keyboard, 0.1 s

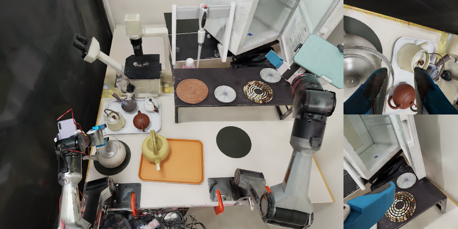R 380 466 506, 33 39 86, 84 28 -46, 110. L -310 769 403, -10 82 56, -18 -57 80, 40. Camera 905, -1 84 54, 100 1 0

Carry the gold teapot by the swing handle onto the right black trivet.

R> x1 L> d1 r5 s3
